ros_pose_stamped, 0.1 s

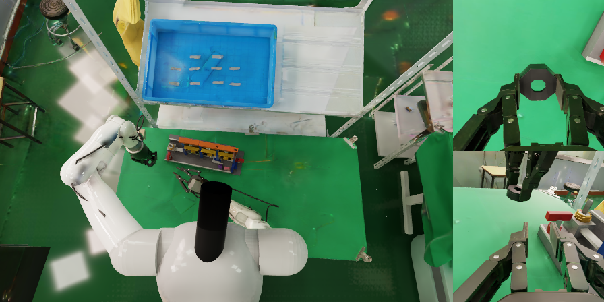R 341 186 77, 56 82 -14, 82 -52 23, 25. L 388 323 67, -2 0 -100, 15 -99 -1, 40. Camera 40 -42 1347, 30 -1 -95, -1 -100 1
right_pose: {position: {x: 0.3406, y: 0.1859, z: 0.0765}, orientation: {x: -0.620, y: -0.429, z: -0.613, w: 0.237}}
right_gripper: {position: 0.0248}
left_pose: {position: {x: 0.3883, y: 0.3226, z: 0.0670}, orientation: {x: -0.997, y: -0.074, z: 0.012, w: 0.002}}
left_gripper: {position: 0.0397}

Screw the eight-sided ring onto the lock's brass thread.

right_pose: {position: {x: 0.3406, y: 0.1862, z: 0.0767}, orientation: {x: -0.620, y: -0.429, z: -0.612, w: 0.237}}
right_gripper: {position: 0.0253}
left_pose: {position: {x: 0.3901, y: 0.3205, z: 0.0688}, orientation: {x: -0.997, y: -0.075, z: 0.011, w: -0.002}}
left_gripper: {position: 0.0000}
